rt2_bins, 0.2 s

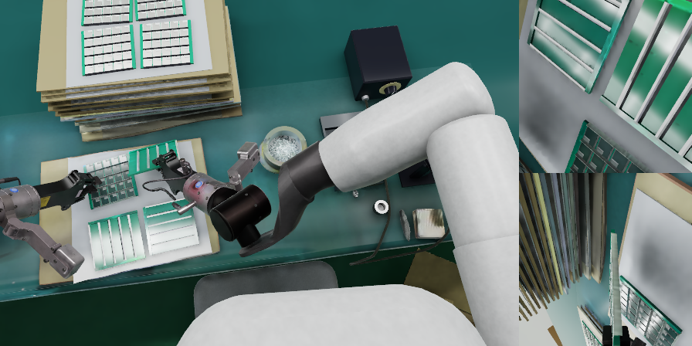R 401 184 92, 60 58 -55, -64 -7 -77, 5. L 392 338 44, 37 -47 -80, -46 66 -60, 18. Camera 119 23 815, 31 -4 -95, -14 -99 0

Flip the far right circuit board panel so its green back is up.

0 125 128 120 121 119 121 255 128 129 129 142 126 119 170
